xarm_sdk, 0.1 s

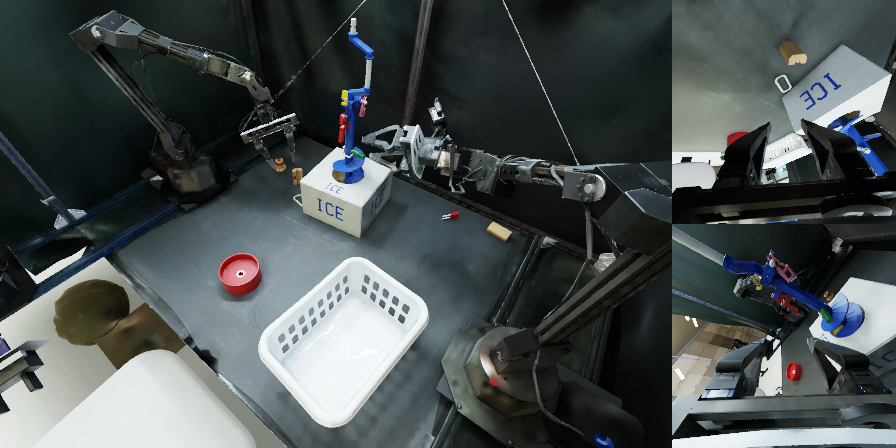R 167 -44 257, -16 98 -12, 49 -3 -87, 60. L 133 204 130, -7 -47 -88, 80 -56 24, 46. Camera -345 -354 654, 54 42 -73, 62 -79 0
right.set_servo_cartesian([167.1, -44.5, 257.0, -97.9, -28.4, 13.1])
right.set_gripper_position(833)
left.set_servo_cartesian([132.5, 203.8, 129.5, 164.9, 24.3, 48.8])
left.set_gripper_position(635)

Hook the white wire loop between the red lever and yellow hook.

right.set_servo_cartesian([167.0, -44.5, 256.9, -97.9, -28.3, 13.1])
right.set_gripper_position(850)
left.set_servo_cartesian([134.9, 201.8, 108.2, 172.1, 24.5, 59.8])
left.set_gripper_position(643)
